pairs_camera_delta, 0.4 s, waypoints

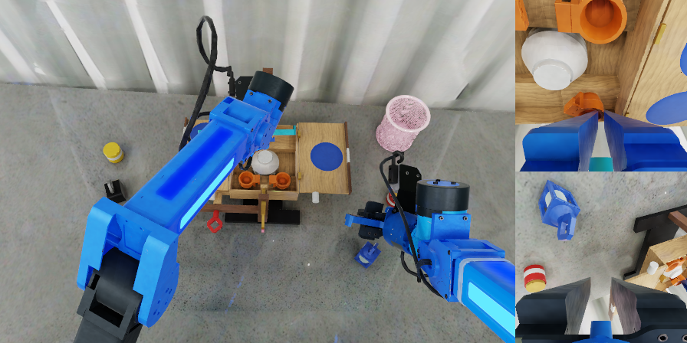R 193 77 729, -30 -15 94, -92 -20 -32, 24. L -25 -73 809, -9 -8 99, -100 2 -9, 6. Camera 802, 1 -42 -91

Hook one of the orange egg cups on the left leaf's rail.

R: position x=+0 y=+0 z=+0 grip=+1 | L: position x=-11 y=+0 z=-25 grip=-6
